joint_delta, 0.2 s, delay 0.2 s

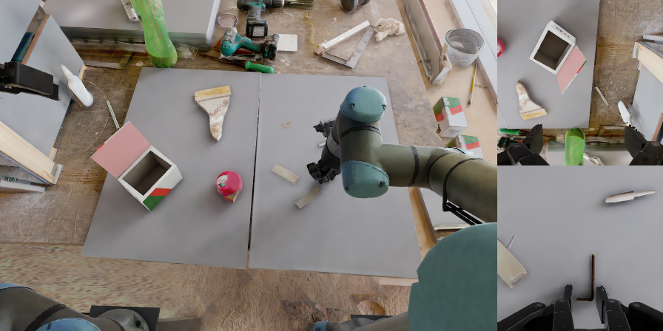R joints 87 -82 131 -139 -90 161, 418 -193 36, 0 0 -100, 29 -96 0, 29. L joints 72 -126 112 -103 -81 -14, 374 363 422, 46 2 -89, 2 100 3, 88. Camera 75 1 765, 46 3 -89, 3 -100 -2

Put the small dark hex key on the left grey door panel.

R500503502495500500499
